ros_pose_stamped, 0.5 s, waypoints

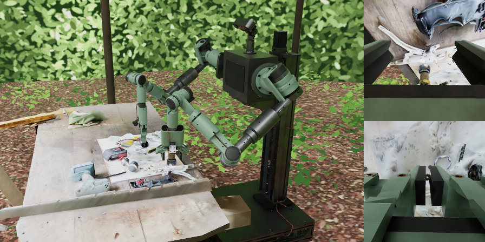R 497 -140 105, -1 -1 -100, -10 -99 1, 5. L 457 232 151, -12 -38 -92, 95 -31 0, 70. Camera 943 1676 888, -32 -88 -34, -94 35 0
right_pose: {position: {x: 0.4967, y: -0.1397, z: 0.1052}, orientation: {x: 0.999, y: -0.050, z: -0.004, w: 0.005}}
right_gripper: {position: 0.0049}
left_pose: {position: {x: 0.4574, y: 0.2325, z: 0.1514}, orientation: {x: 0.794, y: 0.574, z: -0.162, w: 0.120}}
left_gripper: {position: 0.0696}

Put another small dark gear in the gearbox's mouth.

right_pose: {position: {x: 0.4236, y: -0.0348, z: 0.1147}, orientation: {x: 1.000, y: -0.016, z: -0.006, w: 0.003}}
right_gripper: {position: 0.0000}
left_gripper: {position: 0.0709}
